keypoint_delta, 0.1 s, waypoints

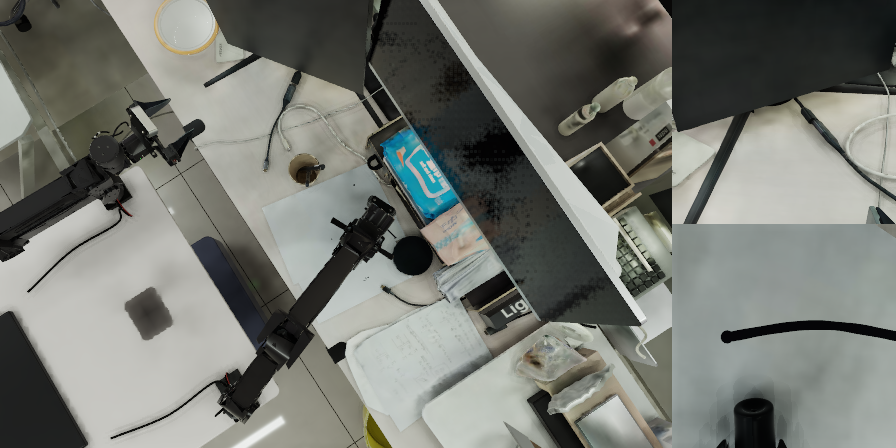R 61 1443 133, 10 98 16, 83 0 -55, 16. L -372 1311 399, 77 12 63, 63 2 -78, 88. Camera 1463, -1 99 11, 100 1 0

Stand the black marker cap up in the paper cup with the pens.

R460442495526494512500494530 L500500500
